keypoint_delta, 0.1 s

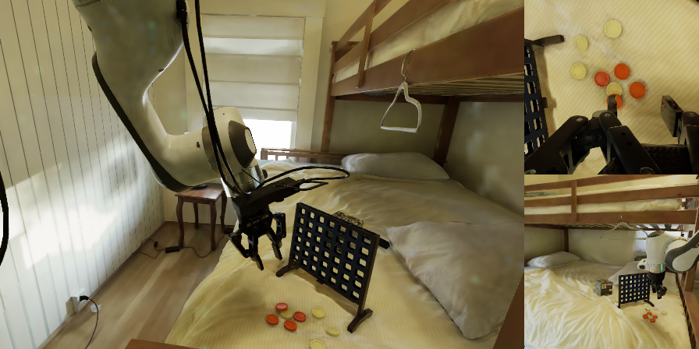R 31 352 504, 34 93 -12, -84 24 -49, 46. Camera 640, 1 28 96, 100 -4 0

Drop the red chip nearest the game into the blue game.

R511527513507494506533489486
